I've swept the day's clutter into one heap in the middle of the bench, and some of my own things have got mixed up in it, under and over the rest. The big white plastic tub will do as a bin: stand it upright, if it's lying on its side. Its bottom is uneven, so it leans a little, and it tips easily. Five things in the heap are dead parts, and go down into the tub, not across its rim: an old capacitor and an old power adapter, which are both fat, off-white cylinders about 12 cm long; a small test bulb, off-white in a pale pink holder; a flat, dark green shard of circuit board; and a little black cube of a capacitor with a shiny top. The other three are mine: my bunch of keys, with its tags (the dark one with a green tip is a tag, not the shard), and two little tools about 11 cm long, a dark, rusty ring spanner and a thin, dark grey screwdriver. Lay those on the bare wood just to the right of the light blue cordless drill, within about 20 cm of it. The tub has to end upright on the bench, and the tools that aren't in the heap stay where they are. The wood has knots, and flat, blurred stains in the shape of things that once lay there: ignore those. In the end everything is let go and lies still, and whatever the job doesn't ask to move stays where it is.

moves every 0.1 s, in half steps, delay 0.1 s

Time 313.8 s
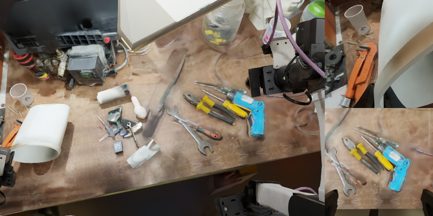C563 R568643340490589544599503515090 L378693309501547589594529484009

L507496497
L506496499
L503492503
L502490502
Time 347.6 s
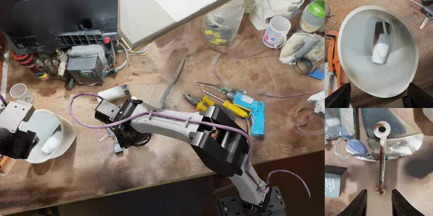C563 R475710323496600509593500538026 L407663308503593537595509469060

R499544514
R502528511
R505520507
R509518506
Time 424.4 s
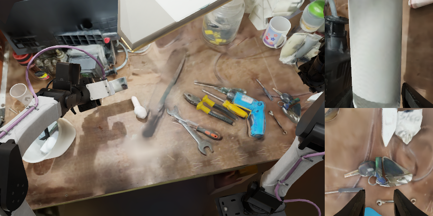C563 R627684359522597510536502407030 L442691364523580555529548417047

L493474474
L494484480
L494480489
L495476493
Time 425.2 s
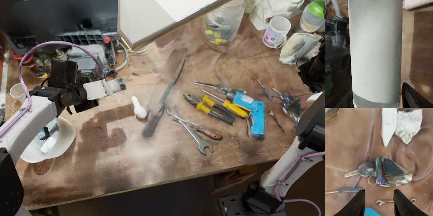C563 R627684359522597510536502407030 L442689360522582552529546416047

L500494502
hold
L500504500
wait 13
L495492493500496500490
L489482485498492502490
L475458464497482503490
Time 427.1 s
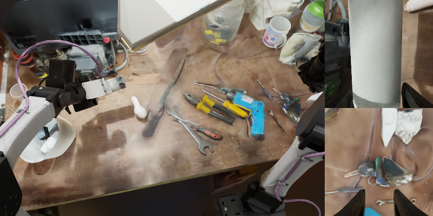C563 R627684359522597510536502407030 L441688360522582553529546416047

L460432446495472503490
L451408432497464503490
L445404423495460503490
L444418418491460504490
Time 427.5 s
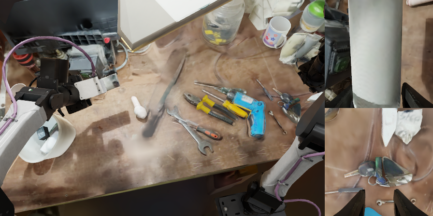C563 R627684359522597510536502407030 L436675352513582555537547420047

L442430418489458504490
L440440417487460503490
L438444417487460503490
L438452417489460502490
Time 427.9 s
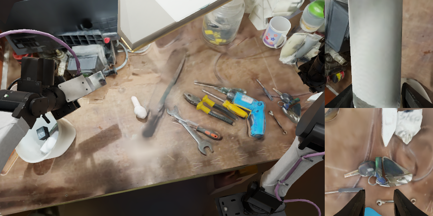C563 R627684359522597510536502407030 L429664342503584554549546426047

L439458415489462502490
L438468411489462502490
L436474410491464502490
L436480410491464502490
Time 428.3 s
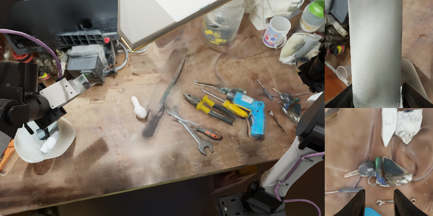C563 R627684359522597510536502407030 L421657330495586551560544433047

L434488410491464502490
L434502408487464503490
L434516406483464502490
L436532408478462506490
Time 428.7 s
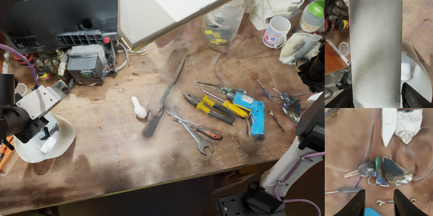C563 R627684359522597510536502407030 L412652319486586550569544443047

L438540411476460507490
L443558424469458510490
L447570435467456511490
L460586459463456510490
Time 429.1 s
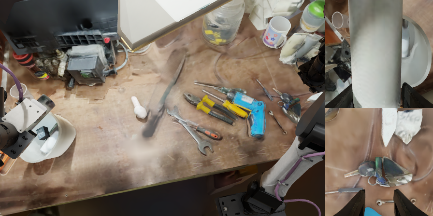C563 R627684359522597510536502407030 L404657308476590538577541451047

L468598477461458510490
L481598494466464507490
L490592500472470506490
L497578505481476504490
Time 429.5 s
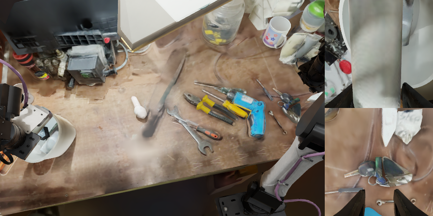C563 R627684359522597510536502407030 L401670307470594517584534458047

L499570512485482503490
L499568512487484503490
L502566511489488502490
L501554506491490502490
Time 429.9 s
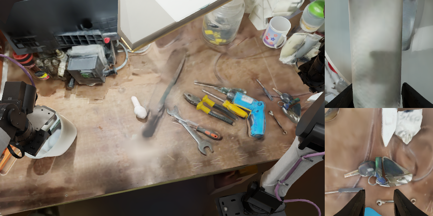C563 R627684359522597510536502407030 L402679310470595510587532461047

L500544502493492503490
L500530498495494503490
L499524494495496503490
L500522492493496503490
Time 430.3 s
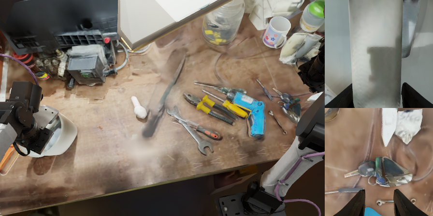C563 R627684359522597510536502407030 L402682311470595509587531463047

L498520489493496503490
L498520489493496503516
L498520489493496503516
L498518489493498503515
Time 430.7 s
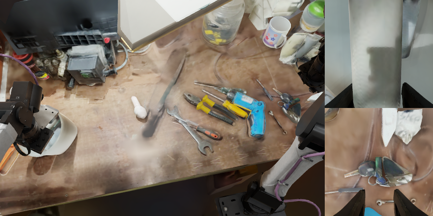C563 R627684359522597510536502407030 L402682312470595509588532464061

L497516487491498502500
L496508489493500503500
L496504489
L496504491
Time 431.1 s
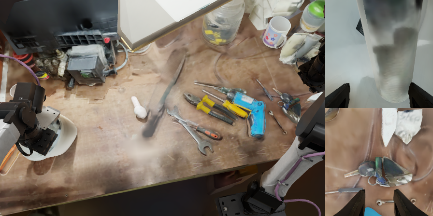C563 R627684359522597510536502407030 L402684311469595508588531464061

L496502491
L495498493
L497494493
L496482489
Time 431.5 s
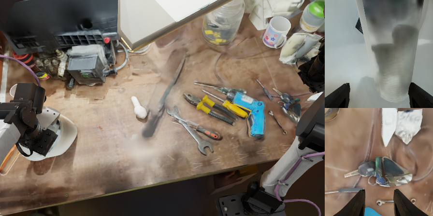C563 R627684359522597510536502407030 L402684311469595507588532464061

L495470485
L496448483505500497500
L499426485513500495500
L504408493527500487500
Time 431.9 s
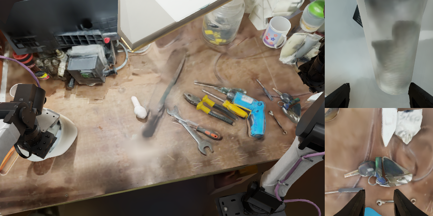C563 R627684359522597510536502407030 L401682308468595504587531463061

L510400494537502481500
L519410498542504474500
L528422502548506469500
L532434505546508469500
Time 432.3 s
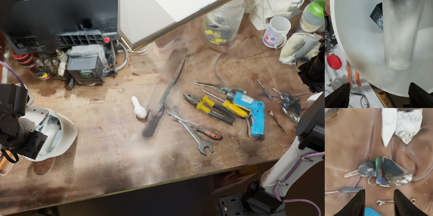C563 R627684359522597510536502407030 L402670306475595520590531470061

L532444511545508471500
L528460512536510475500
L525468516531510480500
L519474516524508485500
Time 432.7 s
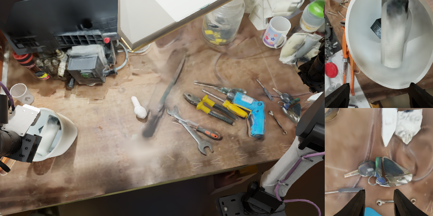C563 R627684359522597510536502407030 L404665306484593534593526474061

L517478518519508490500
L513478515516506493500
L509480514514506493500
L510480512513506495500
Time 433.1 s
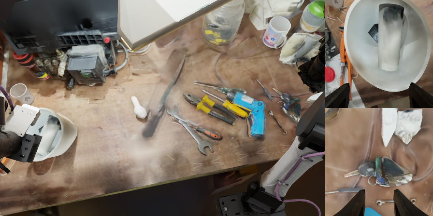C563 R627684359522597510536502407030 L405665306486592537593525474061

L510480512513506495500
L508482510511506496500
L505486507509504498500
L501492504
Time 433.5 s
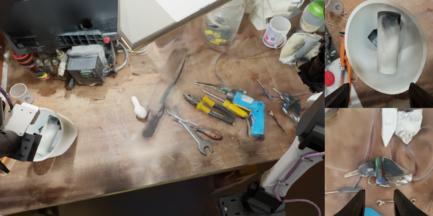C563 R627684359522597510536502407030 L407663308489590541593524473061

L499496504
hold
hold
hold
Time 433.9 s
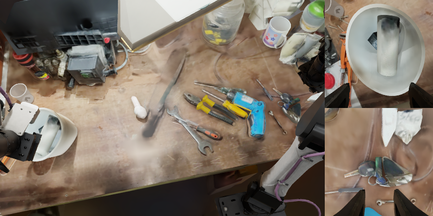C563 R627684359522597510536502407030 L407662308489590542593524473061

hold
L507498504500498498500
L515498505500496498500
L536496514503490497500
L555496522504486493500
L569496531506478491500
L569496540508470491500
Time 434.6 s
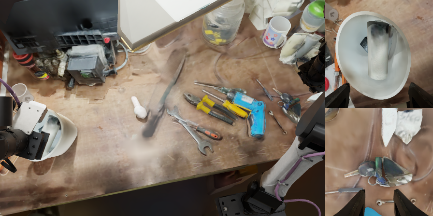C563 R627684359522597510536502407030 L415663310492590543594521473061

L570496544510466492500
L570498544510464492500
L568502545512462492500
L567508547512462492500
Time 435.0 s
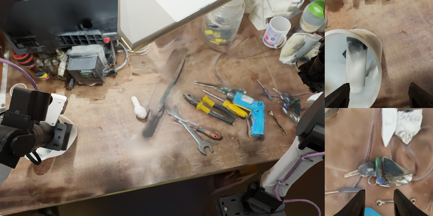C563 R627684359522597510536502407030 L429664315492589544597517483061

L566514547514462493500
L565518549514462493500
L565522549516464493500
L567524551516464493500
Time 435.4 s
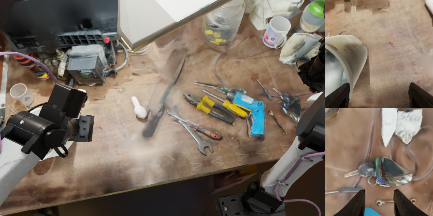C563 R627684359522597510536502407030 L441668321490588545599514496061

L567528549518466494500
L567528549518466494500
L567530549518468494500
L567530551518468494500
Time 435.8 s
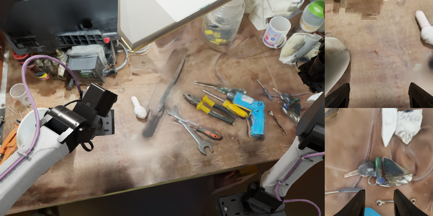C563 R627684359522597510536502407030 L452675327488587548599510508061

L567532549520468494500
L566534547519468496500
L566534545519470496500
L566536547519470498500
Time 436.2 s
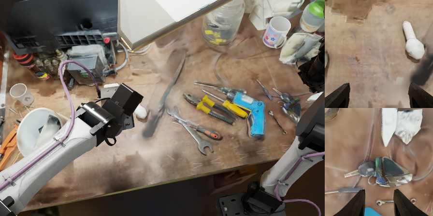C563 R627684359522597510536502407030 L464681333485584552598505520061

L562534544517472498500
L553530538516474499500
L541526529514476501500
L532522523514480503500
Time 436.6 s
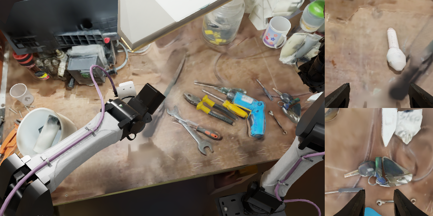C563 R627684359522597510536502407030 L474687339483582555596500530061

L525518518511482504500
L519518514509486506500
L516516512507488508500
L512516509506490510500
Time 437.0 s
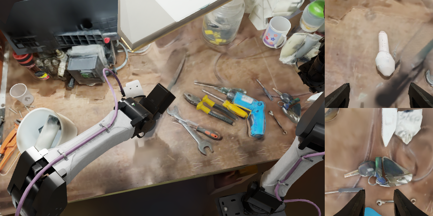C563 R627684359522597510536502407030 L479689342482580557594497535061

L507516506504490509500
L506518501504492511500
L506520501502492511500
L506520501502492511500
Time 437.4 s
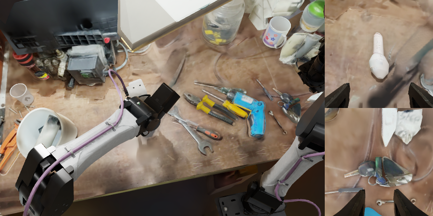C563 R627684359522597510536502407030 L481689343481579558593495537061

L502518498501494513500
L497516495501494513500
L493512494501496513500
L493512494501496513500
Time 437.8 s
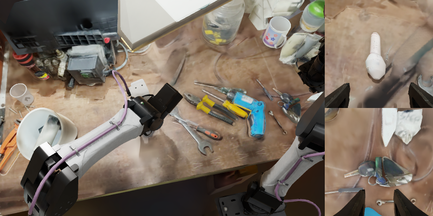C563 R627684359522597510536502407030 L482690344480579558592495538061

L493512494499496512500
L493512494499496512500
L495512495500498510500
L495508497500498508500
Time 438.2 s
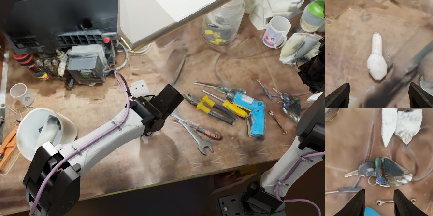C563 R627684359522597510536502407030 L482691343477578558592498539061

L497504497
L496502499
hold
hold
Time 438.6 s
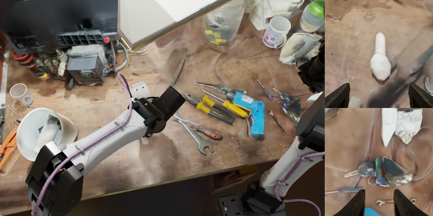C563 R627684359522597510536502407030 L481692343475577558592500540061

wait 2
L501510504
L500522510
L498548520
L494572529
L489590532
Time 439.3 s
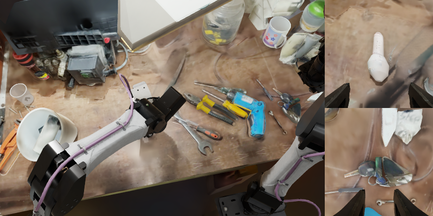C563 R627684359522597510536502407030 L482696345475577559592499540062

L482598535498500500500
L482588537
L488576534
L494554527
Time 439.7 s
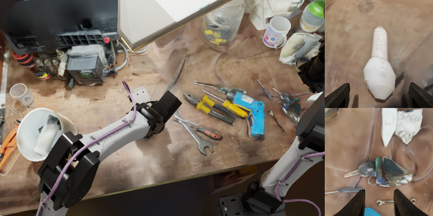C563 R627684359522597510536502407030 L479709349473577558591501542062

L496540520
L498526510
L497520505
L496518501
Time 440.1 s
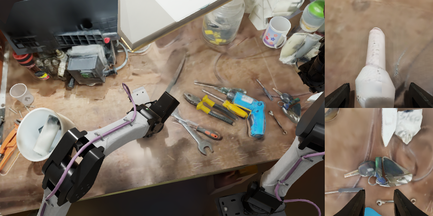C563 R627684359522597510536502407030 L479712352474576559591499541062

L494520499494502499500
L492520498494502501500
L492520498494502501500
L495516497494502499460
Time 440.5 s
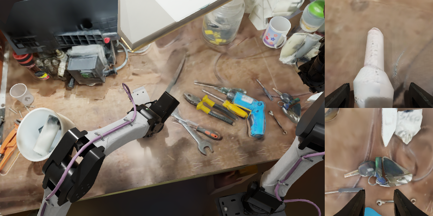C563 R627684359522597510536502407030 L479713352474577559591499541062

L497510497496502499460
L498506498498502500460
L498506498498500500460
L499496496498500500460
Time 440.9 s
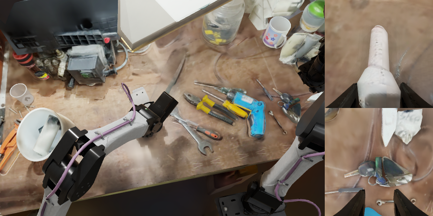C563 R627684359522597510536502407030 L479714352475577559592499540042

L499488496498500500460
L497456495
L497426493
L491390492
L486356491
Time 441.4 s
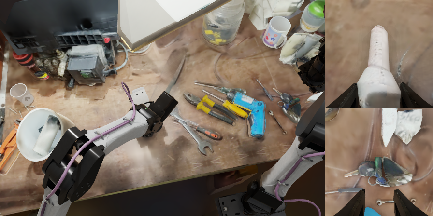C563 R627684359522597510536502407030 L478713350473579555592503540042

L482352496507500495490
L482362498510498494490
L486400499509498496490
L492434498507500497490
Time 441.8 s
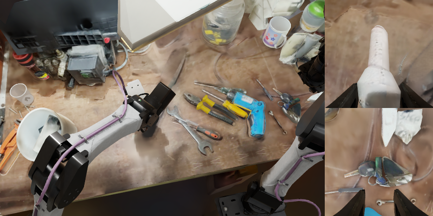C563 R627684359522597510536502407030 L475699349474579556591501540042

L498448500506500499490
L502450502507500497490
L501448504509500496490
L503448507509500496490
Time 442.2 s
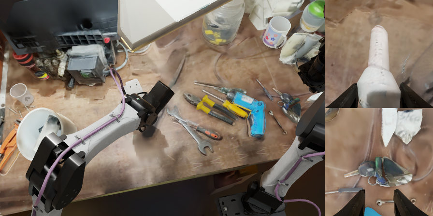C563 R627684359522597510536502407030 L474699349473580554592503540042

L505448507511500496490
L505456507509500496490
L503474507507498497490
L500494502
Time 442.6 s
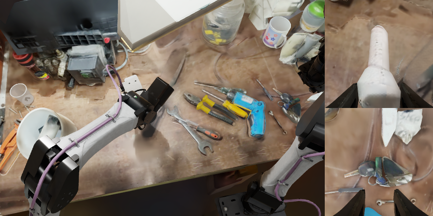C563 R627684359522597510536502407030 L475692350476578558592498540042

L498506500
L496508499
L498508500
L498508500
